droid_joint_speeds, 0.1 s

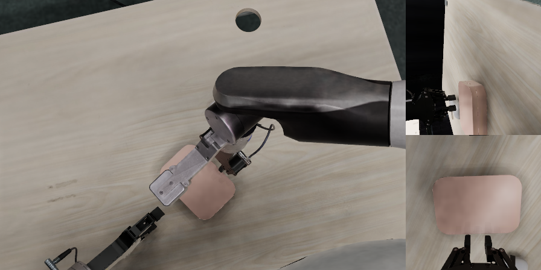R joints 60 22 -97 -83 -2 34 59, 334 -18 56, -7 12 -99, 88 47 0, 21. L joints 19 42 28 -87 85 -26 23, 257 120 55, 46 -80 -38, -19 34 -92, 54. Camera 155 54 1092, 22 -5 -98, -24 -97 0

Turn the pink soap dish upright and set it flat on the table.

[0.00, -0.07, -0.07, -0.07, -0.08, 0.21, 0.01, 0.72, 0.00, 0.00, 0.00, 0.00, 0.00, 0.00, 0.00, 0.21]
